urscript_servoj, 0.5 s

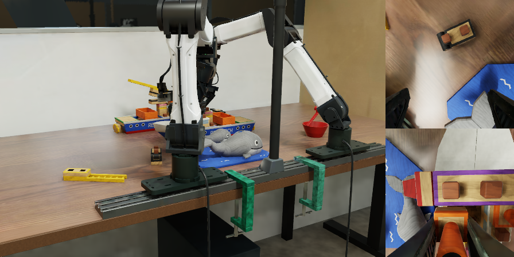R joints 27 129 114 -69 -15 -62, 390 3 112, -2 27 -96, 100 1 -2, 31. L joints -41 81 52 -66 -19 -83, 193 163 108, 16 30 -94, 69 -72 -11, 87. Camera -784 651 379, 86 -46 -24, -47 -88 0
servoj([0.4721, 2.2446, 1.9867, -1.2006, -0.2621, -1.0776]) # right
rq_move(172) # right
servoj([-0.7095, 1.4122, 0.9149, -1.1436, -0.3283, -1.4480]) # left
rq_move(24) # left

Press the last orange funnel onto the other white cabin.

servoj([0.4702, 2.2320, 1.9703, -1.1833, -0.2493, -1.0755]) # right
rq_move(204) # right
servoj([-0.6544, 1.5841, 0.9185, -1.0347, -0.4835, -1.7858]) # left
rq_move(23) # left
